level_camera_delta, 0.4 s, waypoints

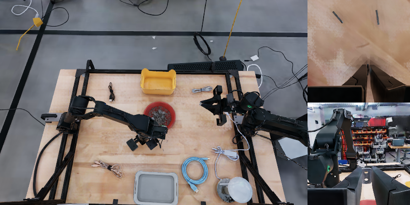R 215 778 359, -99 -13 4, 4 1 100, 8. L -48 1002 258, 2 100 0, -78 2 -62, 1. Camera 1015, 0 91 43, 100 0 0

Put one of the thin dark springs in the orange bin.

R501498499499500498492 L499493500499499500499
